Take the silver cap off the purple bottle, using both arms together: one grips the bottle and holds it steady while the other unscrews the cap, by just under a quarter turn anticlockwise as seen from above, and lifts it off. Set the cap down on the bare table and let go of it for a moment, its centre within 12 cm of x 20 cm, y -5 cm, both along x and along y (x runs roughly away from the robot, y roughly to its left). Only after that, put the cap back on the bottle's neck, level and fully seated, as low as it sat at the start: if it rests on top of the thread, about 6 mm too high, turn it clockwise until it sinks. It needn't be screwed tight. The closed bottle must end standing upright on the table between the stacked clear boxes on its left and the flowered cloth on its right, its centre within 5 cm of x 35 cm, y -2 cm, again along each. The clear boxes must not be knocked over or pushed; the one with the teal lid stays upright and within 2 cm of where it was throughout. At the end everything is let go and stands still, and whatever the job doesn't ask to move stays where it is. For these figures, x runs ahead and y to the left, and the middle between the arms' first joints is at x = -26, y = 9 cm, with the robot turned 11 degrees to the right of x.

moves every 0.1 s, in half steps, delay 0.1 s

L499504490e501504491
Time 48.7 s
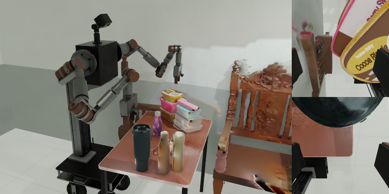C520 R478665586501600502464502407072e428638549 L569666792497600501467500406072e541643841

L494514466505498496500e501510468
L486524426507498489500e502520434
L475526390507500483500e499526403
L464520360505502477500e493526379
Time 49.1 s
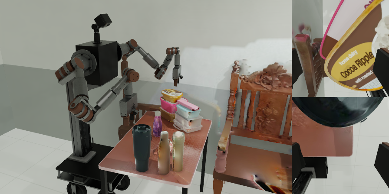C520 R478665586501600502464502407072e428638549 L566670777505600504469505405072e540646828

L453506339499504473500e485520363
L438486329492506467500e476512356
L425468327485506465500e468504358
L419456340482506466500e463496369
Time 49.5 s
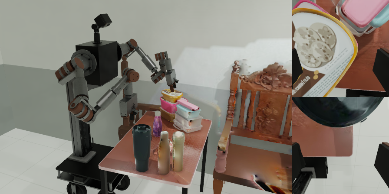C520 R478665586501600502464502407072e428638549 L554667741528596498469507405072e536649802

L424450366479506471500e462490388
L434454398482506479500e468490416
L458470443489504487500e480492450
L484490480496502495500e491496482
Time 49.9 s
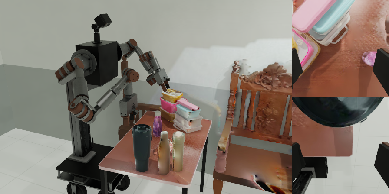C520 R478665586501600502464502407072e428638549 L540658719542589483465499406072e530648783

hold
L503502503
L503502503
L503502503
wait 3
L499504498e497504499
L497512492496496499500e490512501
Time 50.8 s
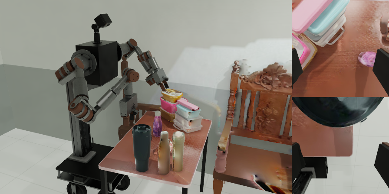C520 R478665586501600502464502407072e428638549 L540658719543589483466499406072e528649782

L496522482490492501500e482524502
L492532473484488504500e470538504
L490540467480486503500e460548506
L489548464477484502500e450556507
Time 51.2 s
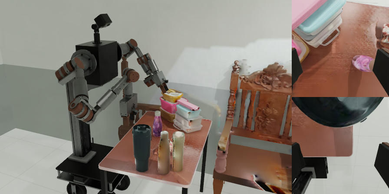C520 R478665586501600502464502407072e428638549 L539663713544587477473488404072e523655782

L488552462475480501500e440562511
L486552462473480501500e430564512
L486552467472480499500e421566516
L485552471471476497500e413564518
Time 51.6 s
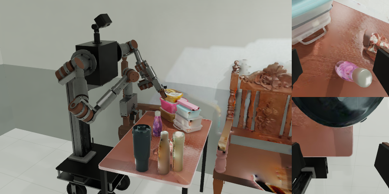C520 R478665586501600502464502407072e428638549 L538673705549580466488468406072e509668785

L483550476473476495500e406560521
L481544483475480494500e400556523
L479538488476480492500e394550525
L475532494477480489500e391542527
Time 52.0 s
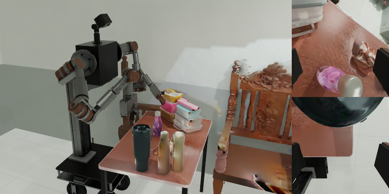C520 R478665586501600502464502407072e428638549 L535681700560569459501449414072e489679790

L470524500479484488500e391534528
L467518503481488488500e394526530
L466512506485490486500e396518529
L462508507486490486500e401510525
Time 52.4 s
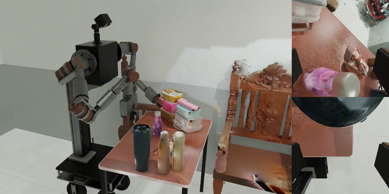C520 R478665586501600502464502407072e428638549 L529684701571555456503436423072e467685796

L460502506488492485500e409504524
L459498504491496486500e416500522
L461496503494500489500e426496520
L465496502497500491500e438494516
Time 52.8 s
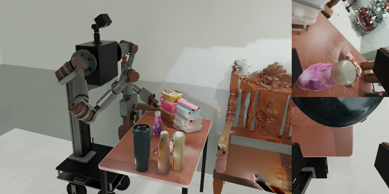C520 R478665586501600502464502407072e428638549 L522683701578544455498430428072e450686800

L470496500497500492500e451494511
L478498499496500495500e465494508
L487500500e479496507
L494502500e492498503
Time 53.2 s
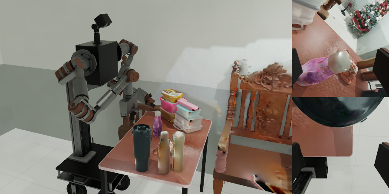C520 R478665586501600502464502407072e428638549 L517682701580540454495429430072e442685802

hold
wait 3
L502502499504502492500e506502506
L506512498515508476500e520508520
L504526494529514456500e538514535
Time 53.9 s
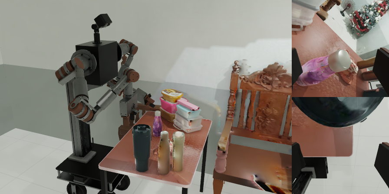C520 R478665586501600502464502407072e428638549 L517683701581535454488433427072e444686805

L499540490538520440500e553518547
L491556486544528433500e562516554
L485572488546532433500e566514555
L481580494542532440500e563510552
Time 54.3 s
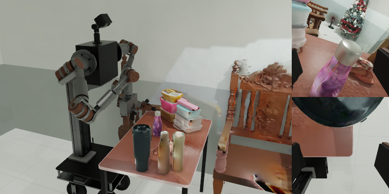C520 R478665586501600502464502407072e428638549 L515693698583511445449472419072e454688814

L483576500535528456500e551504541
L490552501522518473500e530502525
L497520503509506488500e513500508
hold
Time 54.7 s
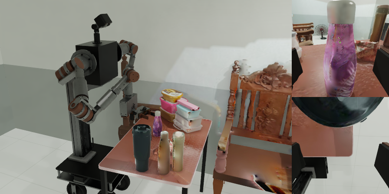C520 R478665586501600502464502407072e428638549 L512704698576504435435499424072e461689821

hold
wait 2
R502504523e515506512
R508512580503496503500e550520544
R513512642504490505500e589530581
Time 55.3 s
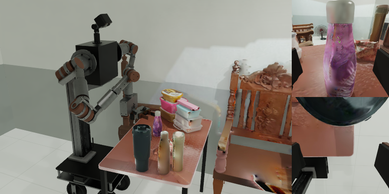C520 R479667593499600502465502406072e434639554 L512704698576503435435499424072e462689821

R510500669500484500500e610522605
R504490654496482495500e601508604
R500488602496488495500e567498574
R500494542497494499500e529496532
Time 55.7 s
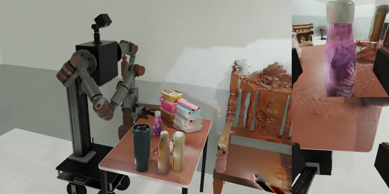C520 R479666622500600501474501404072e449643569 L512704698576503435435499424072e462689821

R501498508
hold
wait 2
R504500505e501500502
R516502522504500501500e511500513
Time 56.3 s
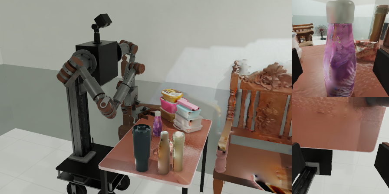C520 R480666623500600500474500403072e453642574 L512704698576503435435499424072e462689821

R532502542510498503500e520498527
R546504562510496505500e531496540
R558506579512496504500e540490553
R565508593512494504500e544488563
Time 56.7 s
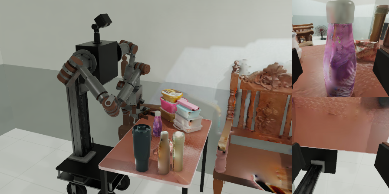C520 R489667636497600508476507403072e459641581 L512704698576503435435499424072e462689821

R569510603510494505500e547482572
R571514608506494504500e550476580
R568520607503492503500e548470585
R564522607500492500500e544468586
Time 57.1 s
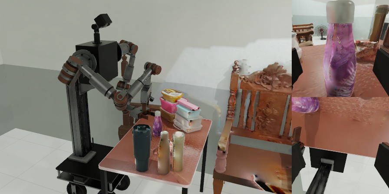C520 R504671658494599513480512403072e468637597 L512704698576503435435499424072e462689821

R562526601496492499500e538464588
R556528590493492498500e533460586
R549526578490492495500e527462580
R543524565489492493500e520464574
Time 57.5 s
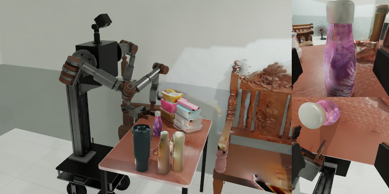C520 R517677677495600508485507401072e475629614 L512704698576503435435499424072e462689821

R536522553489494493500e514468563
R531518538489496493500e510472552
R522512526492496494500e505478538
R512506515497496497500e504488522
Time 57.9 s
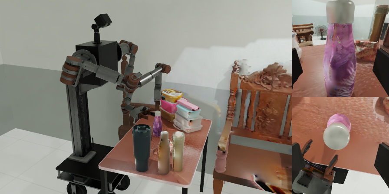C520 R524681685500600501489501401072e477624624 L512704698576503435435499424072e462689821

R504502505e501496508
hold
hold
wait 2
R498508501500500500486 L507506491
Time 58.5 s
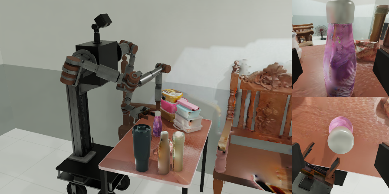C520 R524681686500600500490500401072e477623626 L512704698576503435435499424072e462689820

R497518499500500500486 L515512484
R495518498500500500495 L514508485
R495518498 L515506484e492498484
R497520499 L517506483e491498482
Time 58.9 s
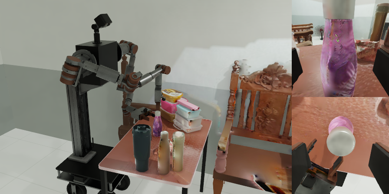C520 R524684686500600500490500400060e477625626 L515706694576503435435500424072e463689817

R497518499 L519504487
R497518499 L516502486
R498516501 L516500486
R498516501 L515498488
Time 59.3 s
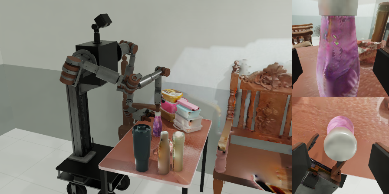C520 R524688686501600500490501400060e476627626 L518706691576503435435500424072e464689814

R499514498 L511500490
R499512498 L511500490
R500510500 L512500492
R500510500 L510500492
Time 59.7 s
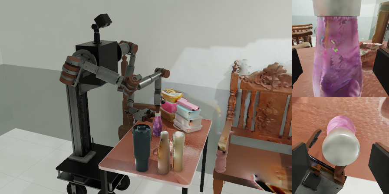C520 R523690686501600501490501400060e476628625 L521706689576503435435500424072e465689812

R500510500 L508500493
R500508500 L508500493
R498508501 L506500494
R498506501 L505500496
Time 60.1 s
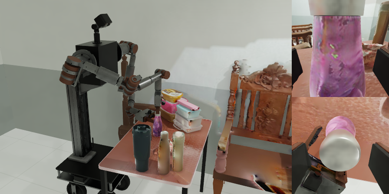C520 R524692685501600501490501400060e475629625 L522706688576503435435500424072e467689810

R500506500 L505500496
R500506500 L507500495
R500504500 L505500496
R500504500 L505500496
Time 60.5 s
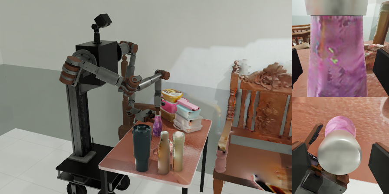C520 R524693685501600501490501400060e475629625 L523706687576503435435500424072e467688810

R500504500 L505500496
R500504500 L503500497
R500504500 L503500497
R500504500 L503500497
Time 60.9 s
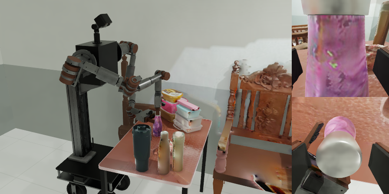C520 R524693685501600500490501400060e475629625 L524706686576503435435500424072e468688809

R498504501 L503500497
R500504500 L503500497
R500506500e504492499 L505500496
R500504500 L505500496
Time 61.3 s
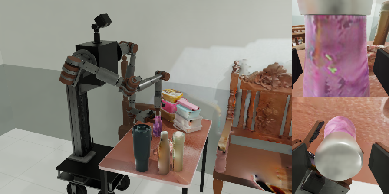C520 R523695686500600501491501400060e475629625 L525707686576503435435500424072e468688808

R499504498 L503500497
R500504500 L504500499
hold
hold
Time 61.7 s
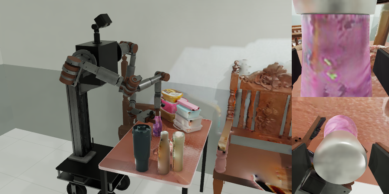C520 R523695686500600501491501400060e475629625 L525706685576503435435500424072e469688808

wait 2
R500498500500500500495 L500500500500500500495
R502496499500500500495 L500500500500500500495
R503496497500500500491 L500500500500500500491
R501498497500500500491 L500500500500500500491
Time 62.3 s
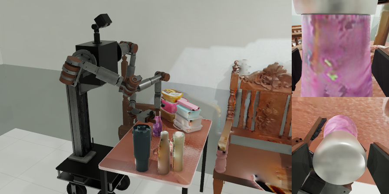C520 R523695685500600500491500400051e475629625 L525706685576503435435500424063e469688808

R500498500500500500491 L500500500500500500491
R500500500500500500491 L500500500500500500491
R500500500500500500491 L500500500500500500491
R500500500500500500491 L500500500500500500495
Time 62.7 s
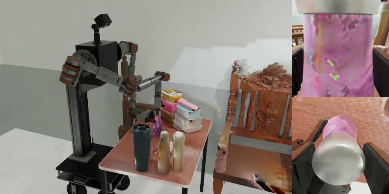C520 R523695685500600500491500400044e475629625 L525706685576503435435500424059e469688808

R500500500500500500495 L500500500500500500495
R500500500498500501495 L500500500500500500495
R500500500500500500495 L500500500500500500506
R500500500500500500506
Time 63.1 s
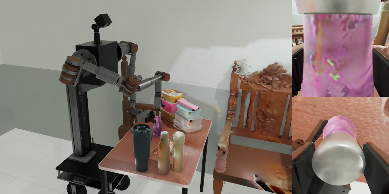C520 R523695685500600500491500400044e475629625 L525706685576503435435499424059e469688808

hold
hold
hold
R500500500500454500500
R500500500500408500500
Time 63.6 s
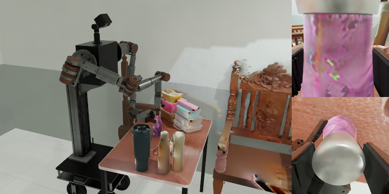C520 R523695685500600500506500400044e476628625 L525706685576503435435500424059e469688808

R500498500500396500500
R500498500500396500500
R502500499500396500500
R502500499500396500500
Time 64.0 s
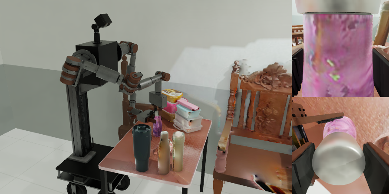C520 R524695686500600500577500436044e477625624 L525706685576503435435500424059e469688808

R500498500500426500500
R500498500500456500500
R501496497500462500500
R501492497500462500500
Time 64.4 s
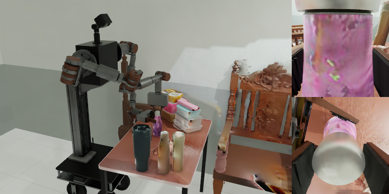C520 R524695686500600500597500476044e477623624 L525706685576503435435500424059e469688808

R500482500500480500500
R500474500
R502472499
R500472500
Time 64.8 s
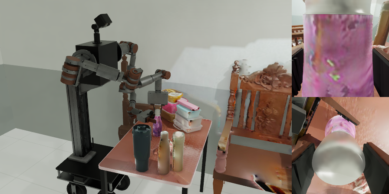C520 R523690686500600500599500485044e478620623 L525706685576503435435500424059e469688808

R500472500
R502472499
R503478501
R501490502
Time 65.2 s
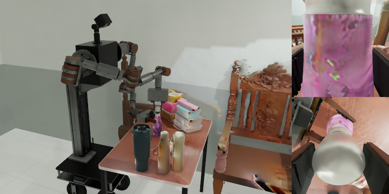C520 R524685686500600499599500485044e479618623 L525706685576503435435500424059e469688808

hold
hold
hold
R497500491500492500500e500504487
R489500468500476500500e497512461
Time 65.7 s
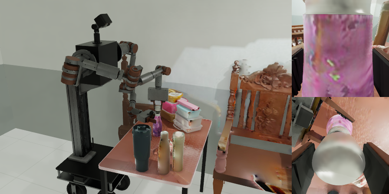C520 R524685686500600499599500487044e479618620 L525706685576503435435500424059e469688808

R478502440502458499500e490520431
R468502422502448499500e485526412
R463502415500446500500e479526412
R465502426498454501500e480522426
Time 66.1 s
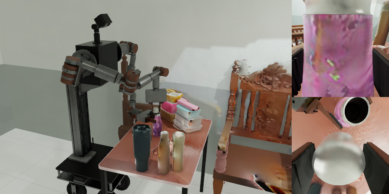C520 R517684672501600500597499524044e477621608 L525706685576503435435500424059e469688808

R476502451498472501500e485514452
R491502480500490500500e493504479
R499502496
hold
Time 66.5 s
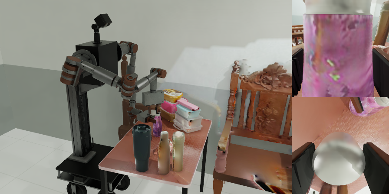C520 R514684666500600500593500536044e474625600 L525706685576503435435500424059e469688808

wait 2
R501528497e495514498
R507602489503502501500e478550493
R499682475e459588487
R478724457e444604486
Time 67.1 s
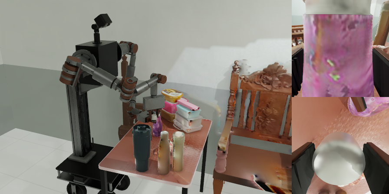C520 R516704664501600502593498536044e470632599 L525706685576503435435500424059e469688808

R460710453496500501500e442594487
R459644464e457562492
R478558485e482526496
R495510498
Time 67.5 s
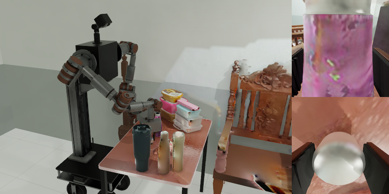C520 R509735657500600500594500535044e462646597 L525706685576503435435500424059e469688808

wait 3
R500502500
R500504500
R500506500
R500506500
R500506500
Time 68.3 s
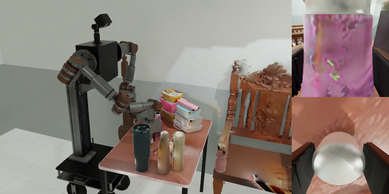C520 R510735657501600500593499536044e461647597 L525706685576503435435500424059e469688808

R500506500
R500504500
R500504500
R500506500
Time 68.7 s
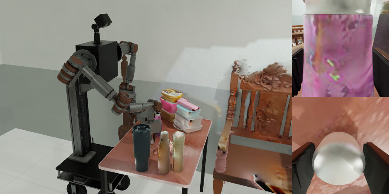C520 R510736656501600500594499535044e461647597 L525706685576503435435500424059e469688808

R500506500
R501504502
R501504502
hold
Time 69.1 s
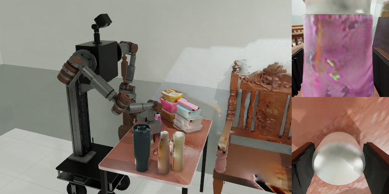C520 R510737656501600500594499535044e461647597 L525706685576503435435500424059e469688808

hold
hold
hold
R500500500500498500518
R500500500500498500518
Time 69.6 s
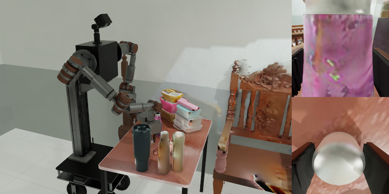C520 R510737656501600500593499536055e461647597 L525706685576503435435500424059e469688808

R500500500500500500506
hold
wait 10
R500500500500500500495
R500500500500500500495
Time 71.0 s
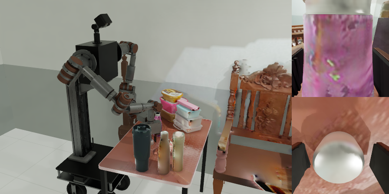C520 R510737656501600500593499536059e461647597 L525706685576503435435500424059e469688808

R500500500500500500494
R498500501500500500494
R500500500500500500494
R500500500500500500494
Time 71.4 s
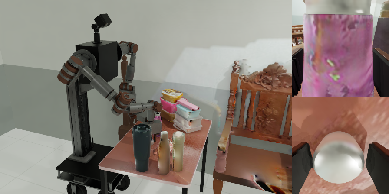C520 R510737656501600500593499536052e461647597 L525706685576503435435500424059e469688808

R500500500500500500494
R500500500500500500494
R499500498500500500494
R500500500500500500494
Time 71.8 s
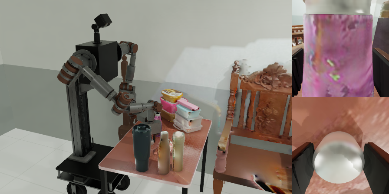C520 R510737656501600500593499536044e461647597 L525706685576503435435500424059e469688808

R500502500500500500494
R500500500500500500495
R500500500500500500495
R500488500500500500507
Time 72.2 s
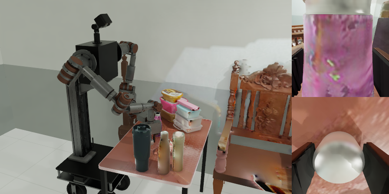C520 R510737656501600500593499536043e461647597 L525706685576503435435500424059e469688808

R500476500
R500480500
R502492499
hold
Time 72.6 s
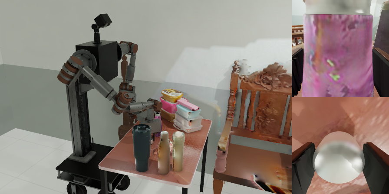C520 R509735657500600500593500537043e462646597 L525706685576503435435500424059e469688808

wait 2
R507470508e509488501
R524396525503502501500e532456506
R534318541e553420511
R529278545e558400513
